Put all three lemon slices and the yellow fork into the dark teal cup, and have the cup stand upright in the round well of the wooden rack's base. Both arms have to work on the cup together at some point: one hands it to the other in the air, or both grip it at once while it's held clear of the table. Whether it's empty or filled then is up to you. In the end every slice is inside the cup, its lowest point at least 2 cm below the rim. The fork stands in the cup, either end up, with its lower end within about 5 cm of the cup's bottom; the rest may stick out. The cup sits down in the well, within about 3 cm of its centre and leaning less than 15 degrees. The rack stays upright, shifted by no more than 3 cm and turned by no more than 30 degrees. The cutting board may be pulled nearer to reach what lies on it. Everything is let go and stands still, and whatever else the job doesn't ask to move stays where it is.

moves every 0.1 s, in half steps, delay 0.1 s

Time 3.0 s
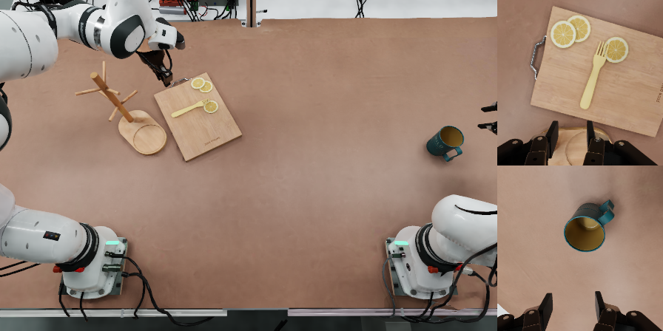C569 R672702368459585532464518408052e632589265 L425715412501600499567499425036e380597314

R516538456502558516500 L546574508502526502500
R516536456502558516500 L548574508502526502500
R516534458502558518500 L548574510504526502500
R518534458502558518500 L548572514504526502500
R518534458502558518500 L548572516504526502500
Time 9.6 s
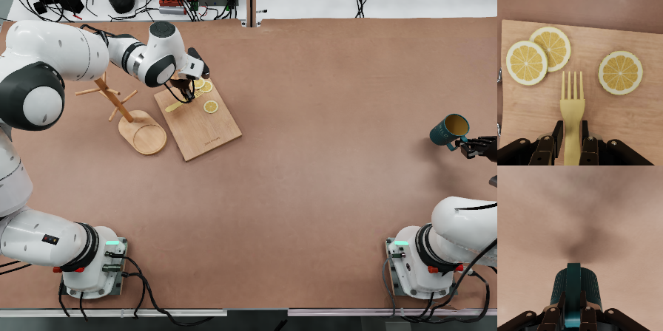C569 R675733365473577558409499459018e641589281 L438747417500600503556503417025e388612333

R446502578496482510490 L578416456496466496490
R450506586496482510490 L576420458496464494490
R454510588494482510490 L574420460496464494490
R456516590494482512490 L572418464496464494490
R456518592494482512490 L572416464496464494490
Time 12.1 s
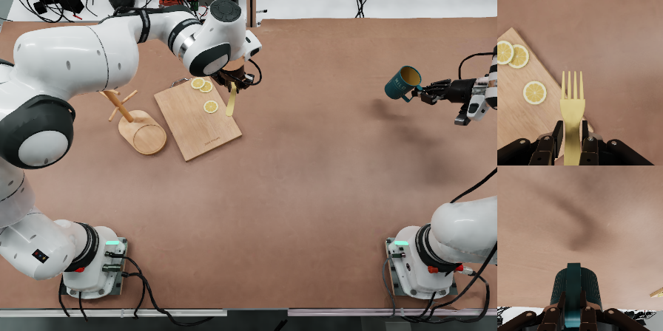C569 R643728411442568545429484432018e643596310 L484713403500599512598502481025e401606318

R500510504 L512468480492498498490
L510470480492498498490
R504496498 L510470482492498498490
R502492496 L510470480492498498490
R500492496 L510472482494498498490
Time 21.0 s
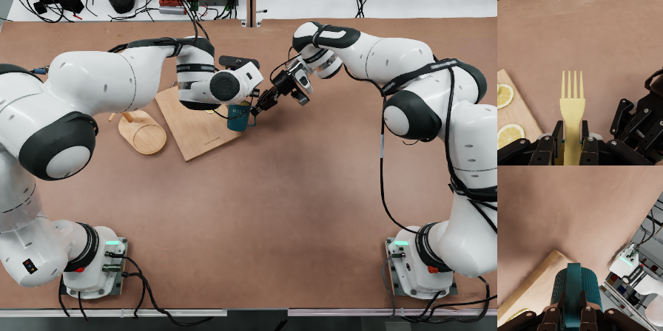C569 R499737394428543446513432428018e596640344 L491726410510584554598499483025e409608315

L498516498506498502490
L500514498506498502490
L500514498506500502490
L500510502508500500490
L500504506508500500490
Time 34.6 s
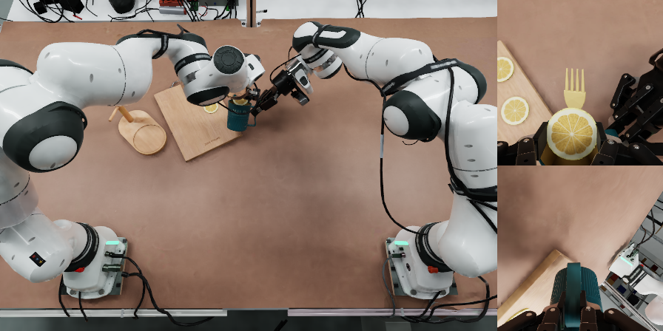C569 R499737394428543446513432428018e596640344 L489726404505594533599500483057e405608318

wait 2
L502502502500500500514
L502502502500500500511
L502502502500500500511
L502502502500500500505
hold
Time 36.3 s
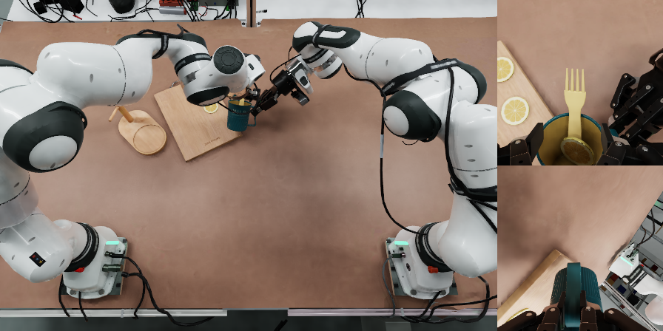C569 R499737394428543446513432428018e596640344 L490726404506594534599500483068e404608318

L458470532486500502508
L440494536478500504508
L434514536472500504500
L438530534470502502500
L450540534468502500500
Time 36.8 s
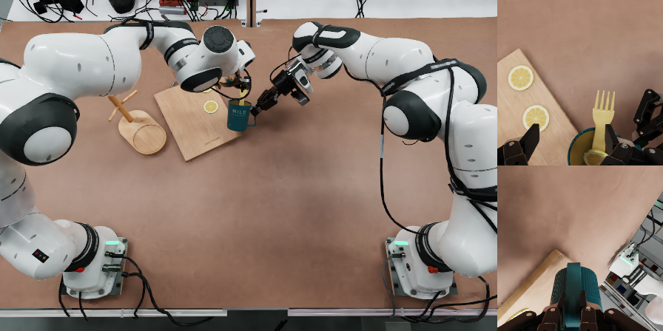C569 R499737394428543446513432428018e596640344 L479723412502596528599502484076e401608320

L460550536468502500500
L470558538466502500500
L476560540468502498500
L480560542468502498500
L480560544470502496500
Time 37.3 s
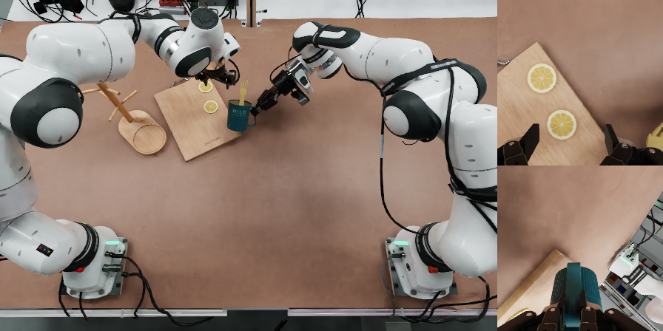C569 R499737394428543446513432428018e596640344 L467731420498599514599504484076e399613329

L480558544474502494500
L480558546478502492500
L480556544482502492500
L480556544484502492500
L480552542488502492500
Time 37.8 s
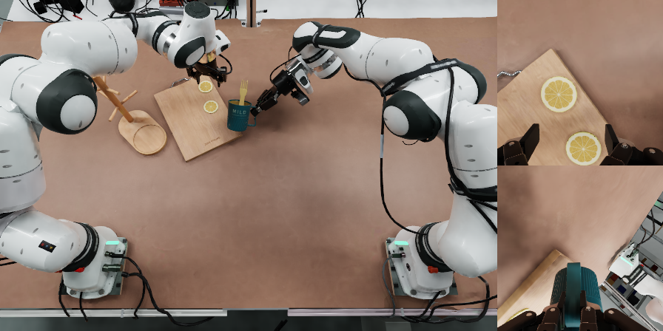C569 R499737394428543446513432428018e596640344 L457742430496600505599505484076e398623338

L492538530488502492500
L496536524490504492500
L498532520492504492500
L498530518492502492500
L502524514492502492500
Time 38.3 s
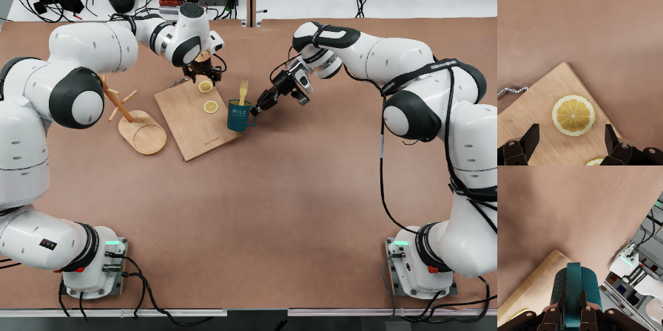C569 R499737394428543446513432428018e596640344 L452750436496600503599505484076e397630344

L508524510492502490500
L512524506494502490500
L516524504494502490500
L518524504494502490500
L516524504494502490500
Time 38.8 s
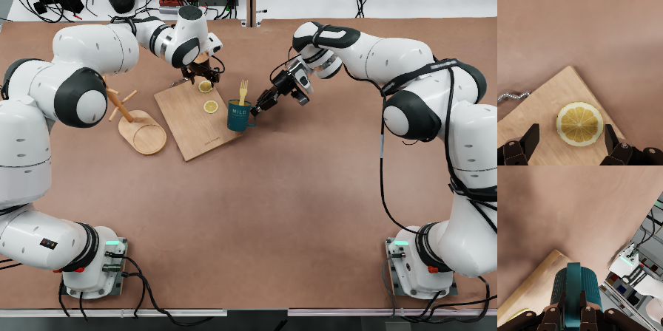C569 R499737394428543446513432428018e596640344 L450754437496600502599504484076e397633345

L516524504494502490500
L516524504496502490500
L516518504496502490500
L516512504496502492500
L516506504496502492500
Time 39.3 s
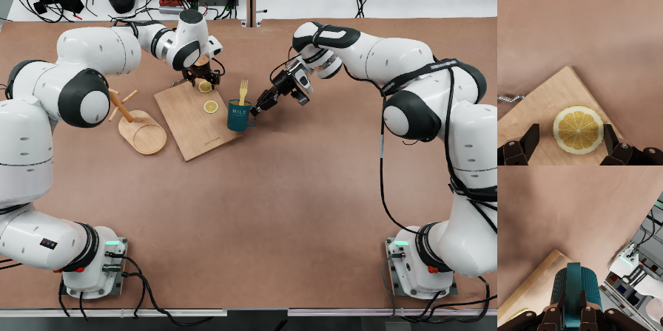C569 R499737394428543446513432428018e596640344 L450757437496600502599504484076e397634346

L516502504496502492500
L516502504496502492500
L516504502496502492500
L514504502496502492500
L510506500496502494500
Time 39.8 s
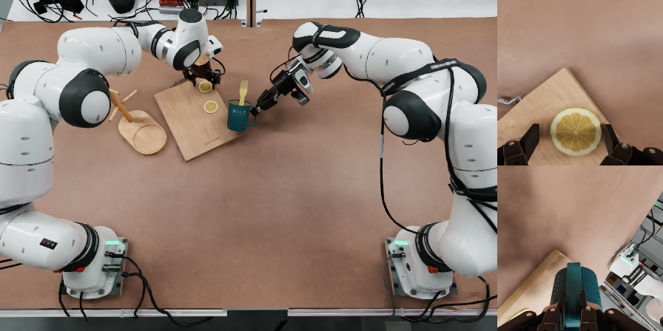C569 R499737394428543446513432428018e596640344 L451757438498600501599502484076e397635347

L506504500
hold
hold
hold
L498496498
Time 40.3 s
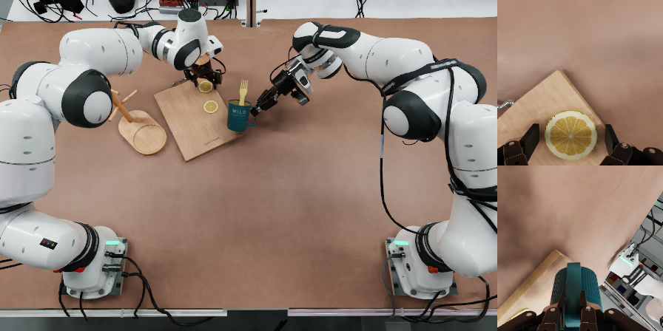C569 R499737394428543446513432428018e596640344 L452758438500600500599500483076e397636347

L498496498
L498498498
L498498496
L498498496
L500498496
L500498498
L500498500
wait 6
L502500500500500500464
L500500500500500500464
L500500500500500500465
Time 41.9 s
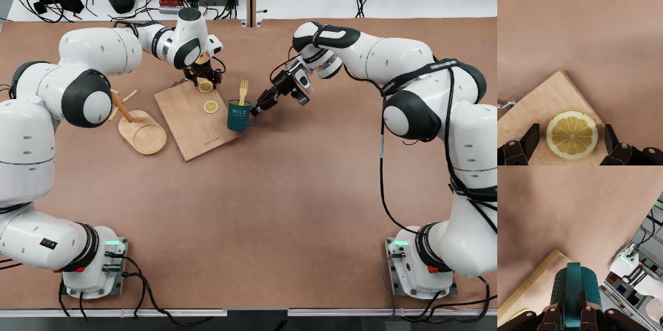C569 R499737394428543446513432428018e596640344 L452758438500600500599500483068e397636347

L500500498500500500480
L500502496500500500483
L500502496500500500483
L500502496500500500483
L500502496
L498502496
L498502496
L498502496
L502474494
L504444490
L526410468508500500490
L542380448514500500490
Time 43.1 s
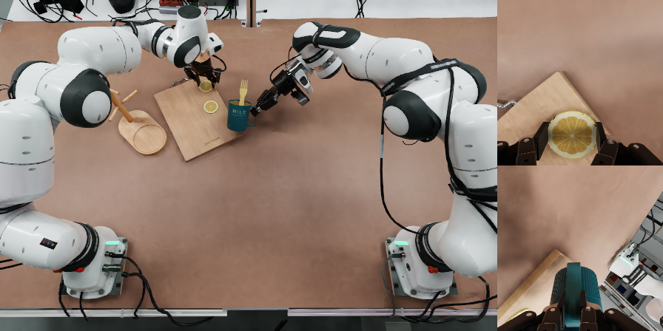C569 R499737394428543446513432428018e596640344 L454755438501600500598499483057e397634346

L554364424518498500490
L558362410522498500490
L556368406524496502490
L550376408524496502490
L546396418526496502490
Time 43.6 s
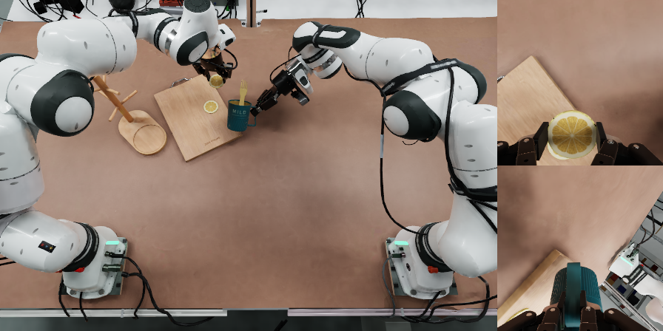C569 R499737394428543446513432428018e596640344 L468732427504600508598497482057e398619335

L544414430528498502490
L546444442528498502490
L550466452528498502490
L554486460528498500490
L552496468528498500490
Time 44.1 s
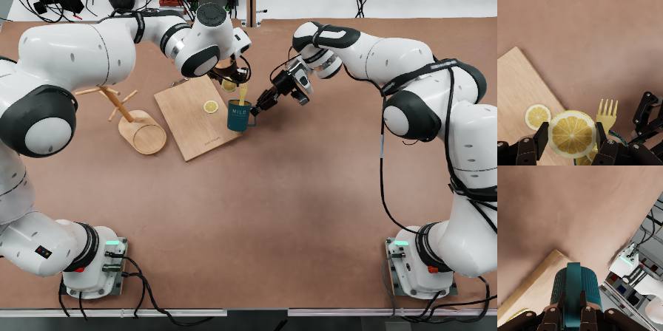C569 R499737394428543446513432428018e596640344 L481720413506598520598498482057e400609323

L534498482524498500490
L520504482520498502490
L512506486518498502490
L508506486516498500490
L506504490514500500490
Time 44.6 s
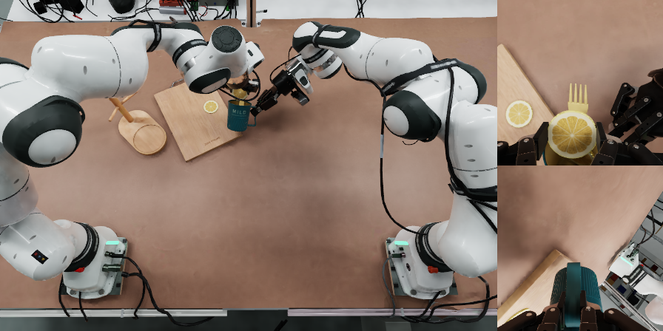C569 R499737394428543446513432428018e596640344 L489722407506596528599499483057e403608320

L500504492514500500490
L494502496512500502490
L492504496512498502490
L492502494510498500490
L494502494510500500490
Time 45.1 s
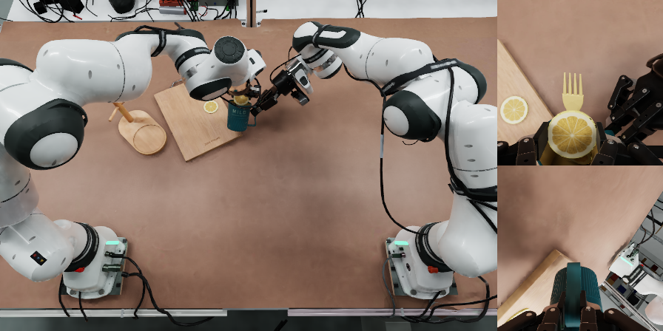C569 R499737394428543446513432428018e596640344 L490725404506596529599499483057e405608319

L492504494510500500490
L492500496512500500490
L494494500512500500490
L494490502510500500490
L496486504510500500490
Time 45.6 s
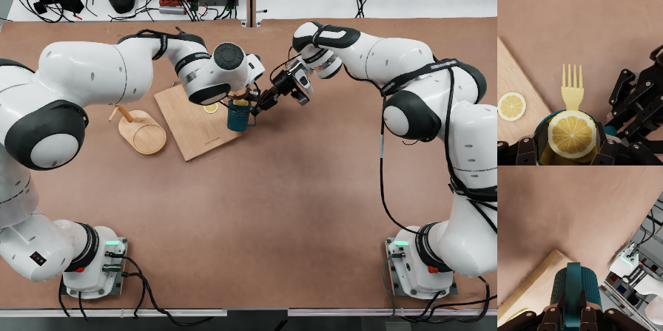C569 R499737394428543446513432428018e596640344 L490727402506595529599499483057e405608319

L494486506510500500490
L494486506510500500490
L494488502508500502490
L494490498
L496492498
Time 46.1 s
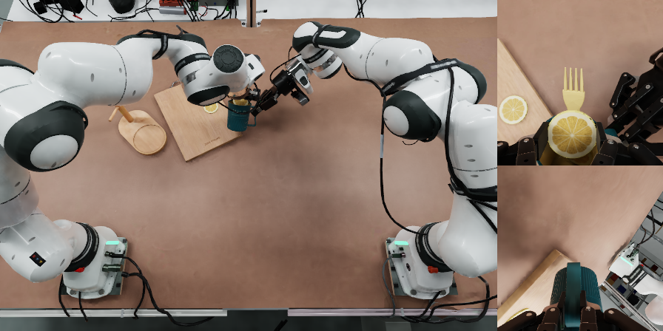C569 R499737394428543446513432428018e596640344 L490726403506594533599500483057e405608318

L498496500
hold
hold
hold
hold
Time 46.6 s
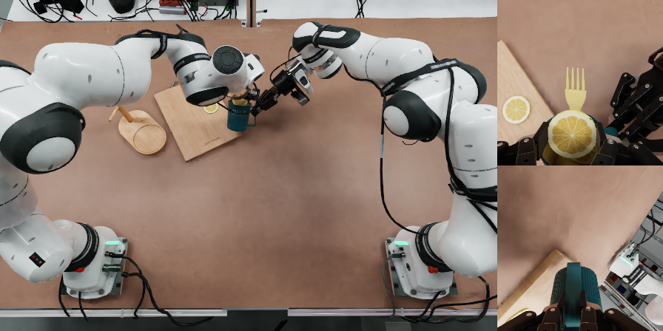C569 R499737394428543446513432428018e596640344 L489725403505594534599501483057e404607317

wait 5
L502502500500500500514
L502502500500500500512
L502502500500500500512
L502502500500500500505
hold
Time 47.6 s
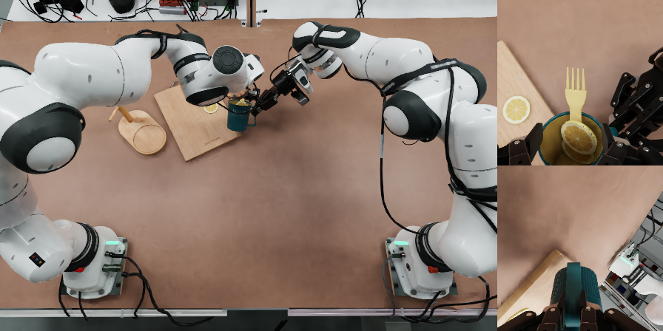C569 R499737394428543446513432428018e596640344 L489725403505594534599501483069e404607317

hold
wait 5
L502478506
L500454512
L478456518492500500508
L454462520486500502508
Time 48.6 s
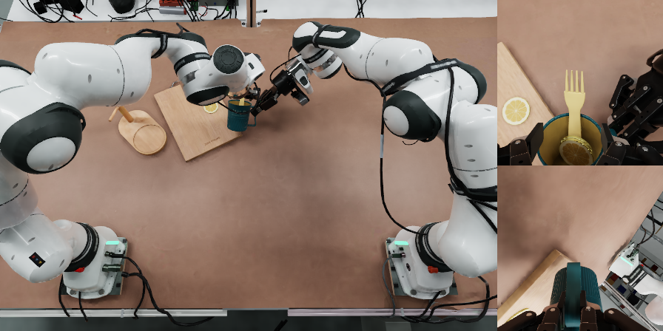C569 R499737394428543446513432428018e596640344 L490724404505594534599501483068e404607317

L430480518478500502508
L416496516474500502500
L416508512472502502500
L420514506470502502500
L432524500470502500500
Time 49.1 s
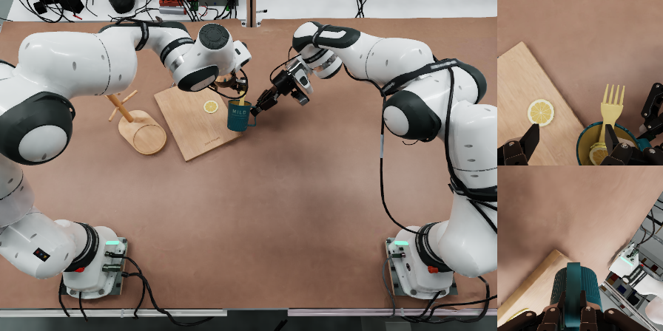C569 R499737394428543446513432428018e596640344 L475724410501597523599502484076e399607320

L444534500470502500500
L458550500470502498500
L470564502470502498500
L482576506472502498500
L488580510476502496500
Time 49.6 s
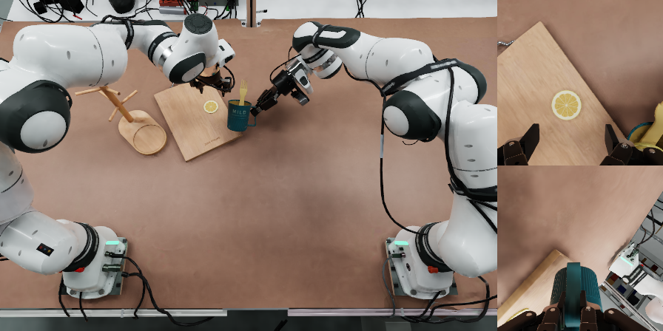C569 R499737394428543446513432428018e596640344 L463732411498599510599504484076e396609325

L492582512480502494500
L492578512484502494500
L500552508488502492500
L504544510492502492500
L506536510494502490500
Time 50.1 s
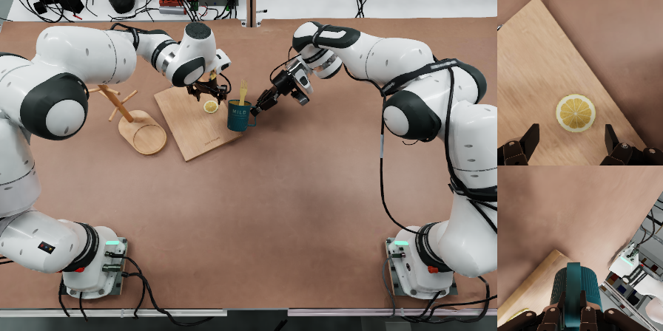C569 R499737394428543446513432428018e596640344 L458748413496600502599504484076e398617333

L504534510496502490500
L504528510496502492500
L504526510496502492500
L506522510498502492500
L508520510498502492500
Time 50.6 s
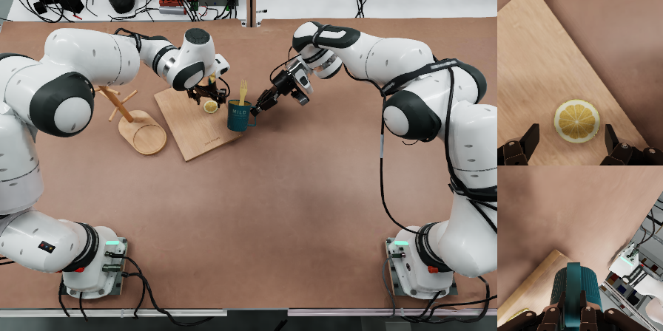C569 R499737394428543446513432428018e596640344 L457753413497600501599503484076e398620336

L508518510498502492500
L508518508498502494500
L508518510498502494500
L508518510498502494500
L508512510498502494500
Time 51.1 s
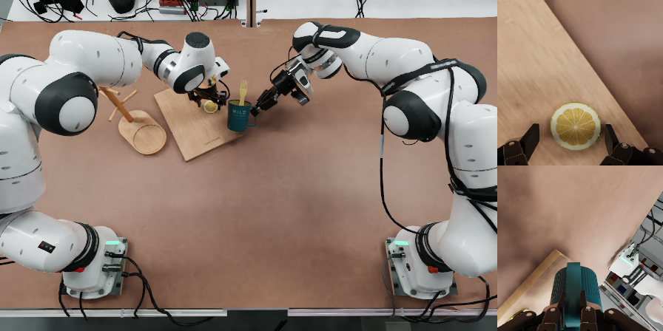C569 R499737394428543446513432428018e596640344 L458757413497600500599503484076e399621337

L508506510498502494500
L506502510500502494500
L506498510500502494500
L506498510500502494500
L506498508498502494500
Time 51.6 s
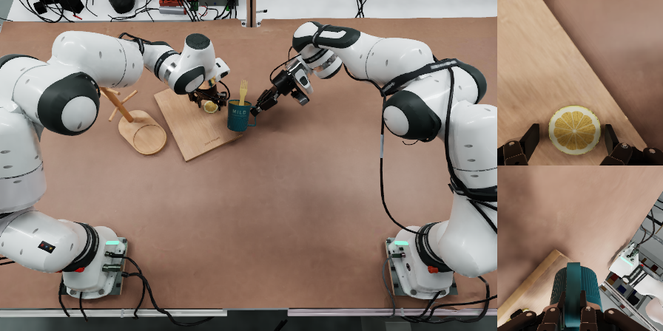C569 R499737394428543446513432428018e596640344 L458758413498600500599502484076e399622338

L506500506
L506500504
L504502502
L504502500
hold
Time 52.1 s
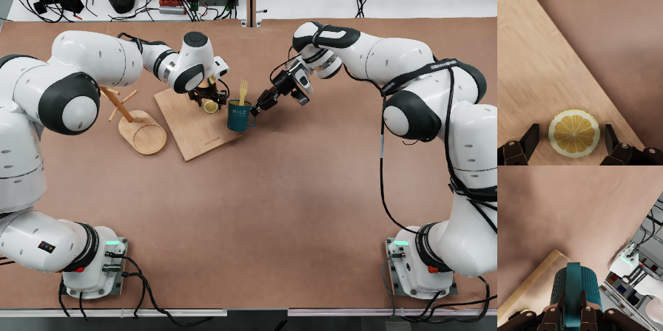C569 R499737394428543446513432428018e596640344 L458758414500600500599500483076e399623338

hold
hold
hold
hold
L500498498500500500464
L500498498500500500464
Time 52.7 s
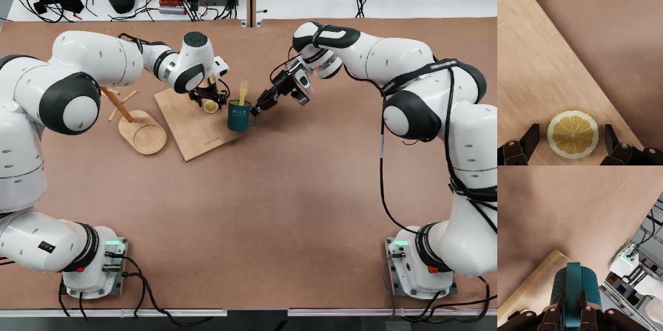C569 R499737394428543446513432428018e596640344 L458758414500600499599500483076e399623338

L500500498500500500465
L498498494500502502480
L498500492500502502483
L498500492500502502483
L498500492500500502483
L498500492
L498500492
L496500492
L496500492
L498468492
L500436492502500500490
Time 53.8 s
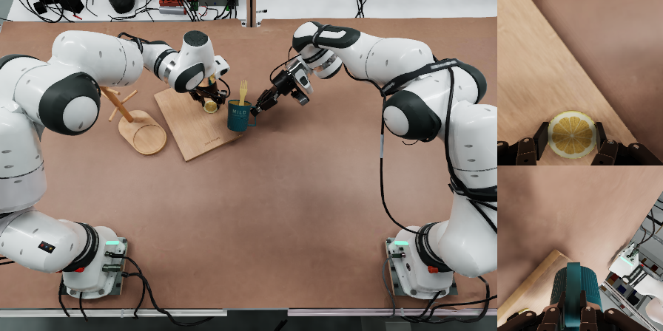C569 R499737394428543446513432428018e596640344 L459757415500600500599500483057e399622337

L516392484508500500490
L532356476514498500490
L542334462518498498490
L544328452520498500490
L542344452522498500490
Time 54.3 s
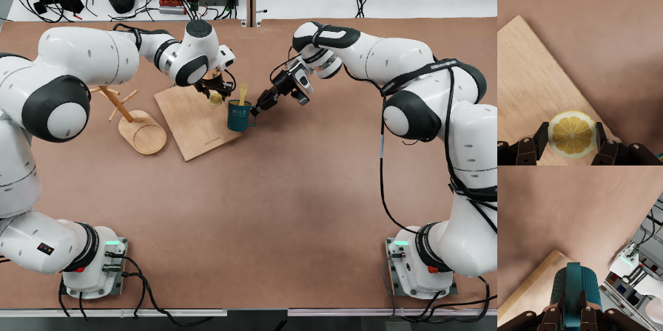C569 R499737394428543446513432428018e596640344 L467740414503600507598498482057e399615330

L540362460524496500490
L540392472524496502490
L544414482526498502490
L548440490526498502490
L554454498526498502490
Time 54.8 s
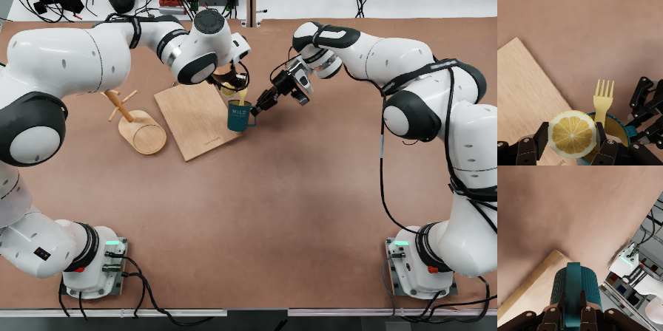C569 R499737394428543446513432428018e596640344 L481717407506598520598498482057e399605318

L548478502524498500490
L540494504522498500490
L522516504516498500490
L506534504512498500490
L496544504508498500490
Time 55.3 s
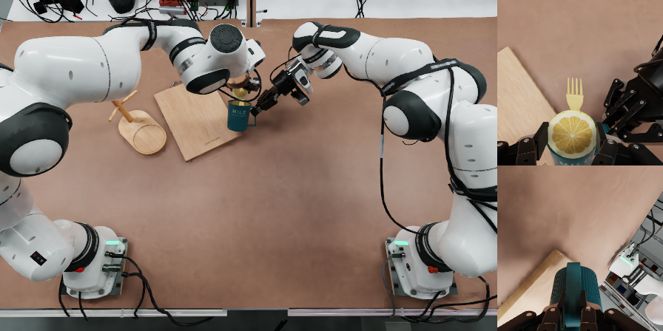C569 R499737394428543446513432428018e596640344 L490715403506595530598499482057e402604315

L492538508508498502490
L492530508508498502490
L494522508508500500490
L496518508506500500490
L494516508506500500490
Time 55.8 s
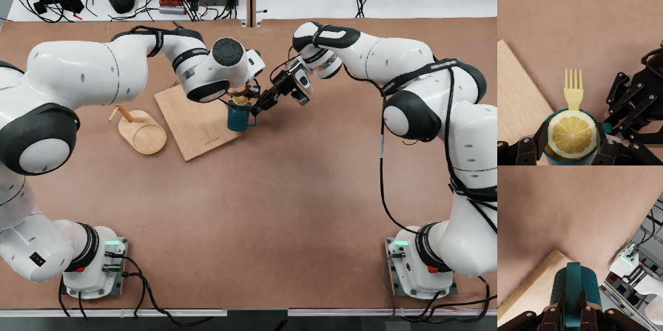C569 R499737394428543446513432428018e596640344 L490722402506595531599499483057e403606316

L494516508506500500490
L496516508508500500490
L496514508508498502490
L496510508506498502490
L498504510506500500490
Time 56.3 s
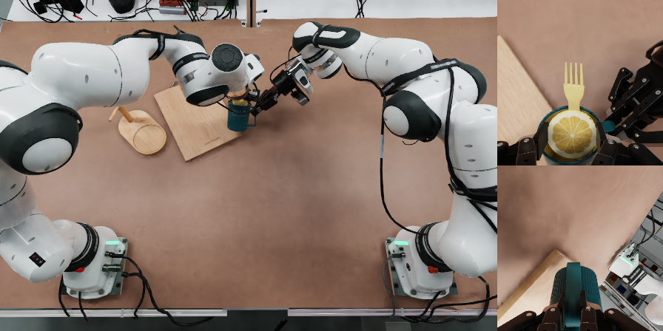C569 R499737394428543446513432428018e596640344 L489725401506595531599499483057e404606316

L496500512506500500490
L496498514506500500490
L496498514506500500490
L496498514506500500490
L496500512
L496500508
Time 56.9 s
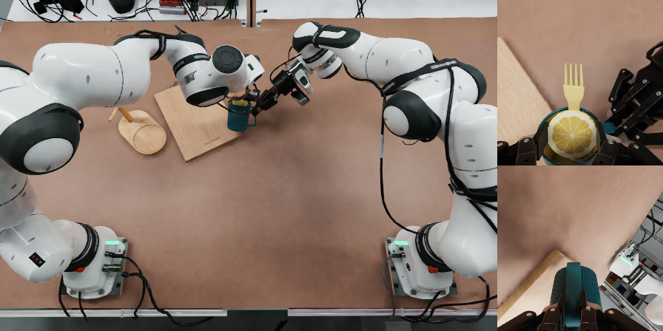C569 R499737394428543446513432428018e596640344 L489725402506594532598500483057e404607316

L498502504
hold
hold
hold
hold
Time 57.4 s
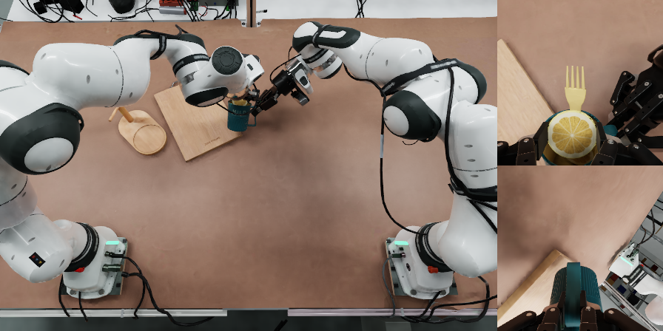C569 R499737394428543446513432428018e596640344 L489725402506594533599500483057e404607316

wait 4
L502500498500500500514
L502500498500500500512
L502500498500500500512
L502500498500500500505
hold
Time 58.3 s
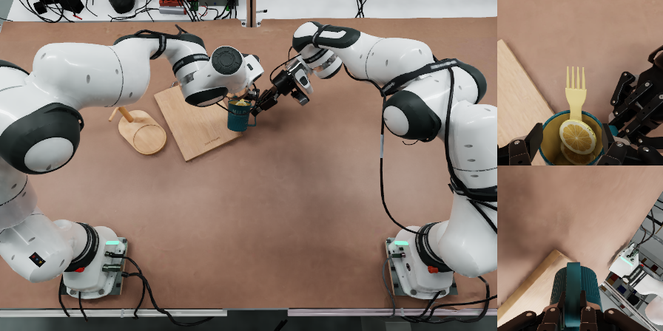C569 R499737394428543446513432428018e596640344 L489725402506594534599500483069e404607317

hold
hold
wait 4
L498476500
L498452500
R498500502504496500490 L496442494496508502468
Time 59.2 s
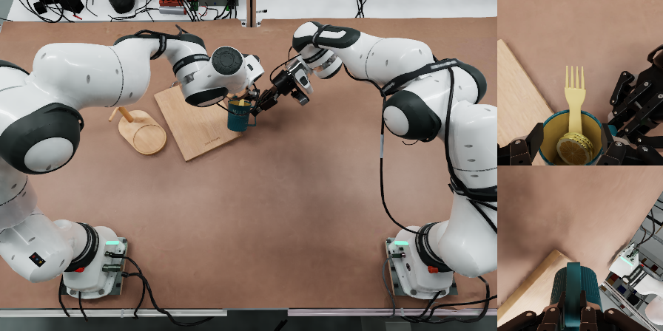C569 R499737394428543446513432428018e596640344 L489725402506594534599500483068e404606316

R494500502510494502490 L490434486492516506468
R486498506522486502490 L484446476488524510469
R478496510532480504490 L482462466482528510484
R472494512540476504490 L482476460480532510500
R468492512542472504490 L482486458478534510500
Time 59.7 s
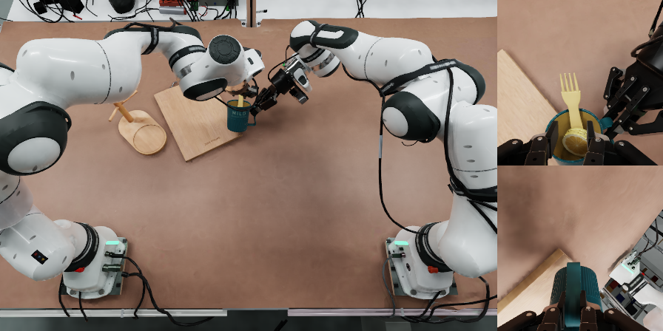C569 R498737395431547446519439423018e595640344 L489718401506595530596503472036e401604315

R468494514544472504490 L482488456478534508500
R470496514546472504490 L482488456478534508500
R472498516546472504490 L484486454480534508500
R474498516546472504490 L484484454480534508500
R476498516546472504490 L484482452478534508500
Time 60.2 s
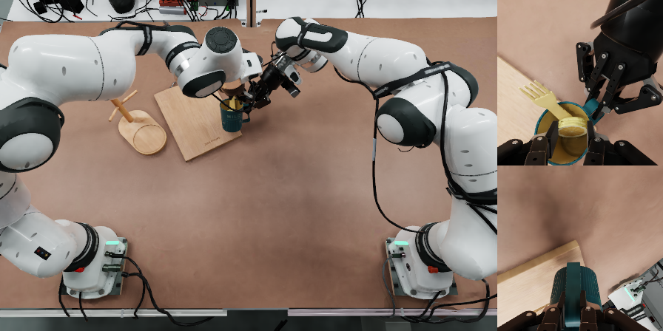C569 R492735396438560449534462414018e591639341 L486719397506598520587505452036e398604316

R476496516546470504490 L484480452478534508500
R476496516544470502490 L486480454478534508500
R476496516544470502490 L488480456478534508500
R476496516542474504490 L490484456478532506500
R478498516538476504490 L494490458480530506500
